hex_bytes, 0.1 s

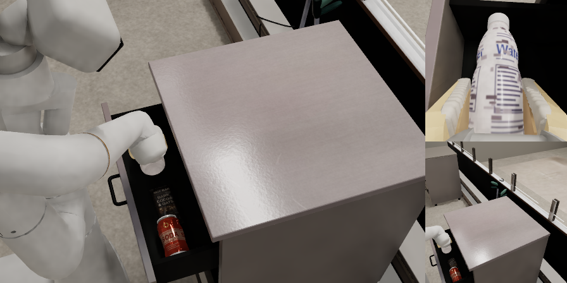R -182 1157 902, -13 81 57, 95 -7 31, 67. Camera 1018, 0 78 62, 100 0 0

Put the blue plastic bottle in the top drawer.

7D480383E800800800AAB
